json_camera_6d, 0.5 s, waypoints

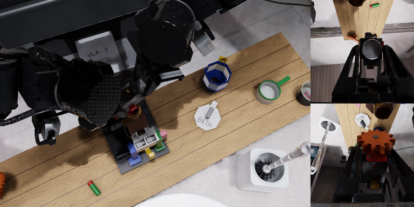R -68 0 526, 41 21 89, -49 -77 41, 29. L -22 -35 514, -33 58 74, 47 78 -40, 30. Camera 912, 0 -35 -94
{"right": {"position": [-0.068, 0.000, 0.526], "rotation": [-0.773, 0.599, 0.209, -0.487, -0.772, 0.409], "gripper": 0.029}, "left": {"position": [-0.022, -0.035, 0.514], "rotation": [0.816, -0.218, 0.536, 0.475, 0.782, -0.404], "gripper": 0.030}}

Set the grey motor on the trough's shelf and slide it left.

{"right": {"position": [-0.068, -0.001, 0.525], "rotation": [-0.774, 0.599, 0.208, -0.487, -0.771, 0.409], "gripper": 0.046}, "left": {"position": [-0.020, -0.034, 0.517], "rotation": [0.820, -0.224, 0.527, 0.475, 0.780, -0.407], "gripper": 0.000}}
